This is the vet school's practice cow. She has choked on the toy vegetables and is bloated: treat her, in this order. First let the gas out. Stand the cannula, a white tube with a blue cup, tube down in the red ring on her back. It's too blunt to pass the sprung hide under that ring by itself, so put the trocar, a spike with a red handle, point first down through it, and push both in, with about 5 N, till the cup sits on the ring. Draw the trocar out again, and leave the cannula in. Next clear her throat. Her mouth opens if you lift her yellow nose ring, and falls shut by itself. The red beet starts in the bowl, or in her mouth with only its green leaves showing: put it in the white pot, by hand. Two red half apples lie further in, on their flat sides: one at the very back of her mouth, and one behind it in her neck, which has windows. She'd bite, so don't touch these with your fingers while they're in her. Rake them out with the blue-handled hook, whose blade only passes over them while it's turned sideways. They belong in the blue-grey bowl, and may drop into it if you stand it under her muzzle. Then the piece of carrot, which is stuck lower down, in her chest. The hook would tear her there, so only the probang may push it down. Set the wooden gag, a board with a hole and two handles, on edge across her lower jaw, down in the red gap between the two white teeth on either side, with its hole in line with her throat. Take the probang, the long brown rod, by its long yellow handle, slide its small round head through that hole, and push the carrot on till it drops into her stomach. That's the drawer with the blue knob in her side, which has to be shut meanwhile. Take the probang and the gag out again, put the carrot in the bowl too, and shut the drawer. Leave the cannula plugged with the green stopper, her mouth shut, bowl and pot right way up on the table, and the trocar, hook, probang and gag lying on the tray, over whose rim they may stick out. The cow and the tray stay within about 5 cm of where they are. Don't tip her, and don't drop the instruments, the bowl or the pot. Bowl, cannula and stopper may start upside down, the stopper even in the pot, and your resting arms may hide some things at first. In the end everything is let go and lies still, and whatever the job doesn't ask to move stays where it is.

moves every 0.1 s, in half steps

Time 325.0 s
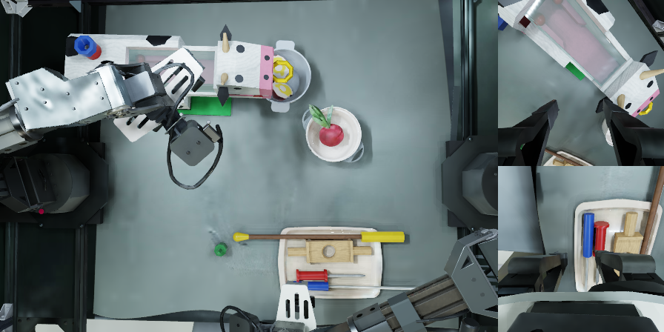C587 R515686185516599500500500400030 L459656282512598517574480564053

R493492494 L446528478509526515500
R493492494 L435534478512530517500
R493492494 L449528481509524515500
R493494494 L445532480511526515500
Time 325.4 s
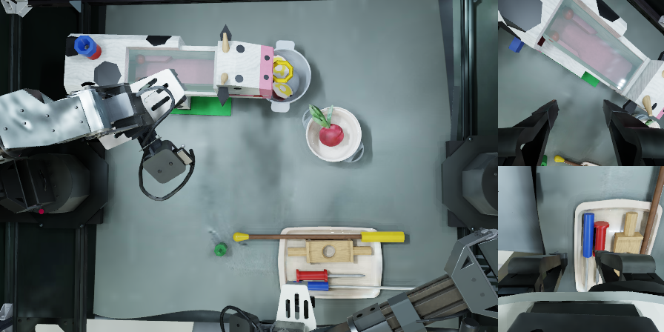C587 R515686185515599500500500400030 L450658280509597522584481551053

R493492494 L433538481512532519500
R495494497 L449532483508526516500
R497496497 L446534485508526516500
R499496498 L436542484512530519500
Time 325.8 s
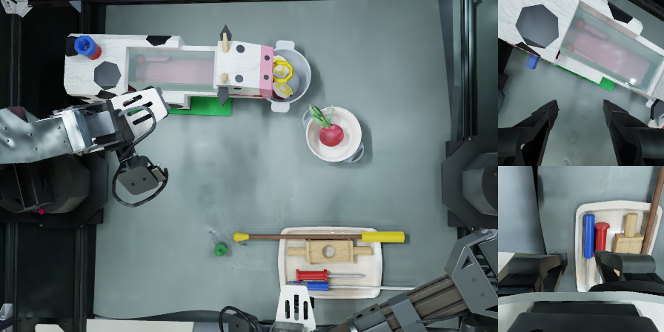C587 R515686184515599500499500400030 L441662278506596527592485536053

L448536487508524516500
L446540486510526517500
R499496498 L435548488512530519500
R498496500 L449540489508526516500
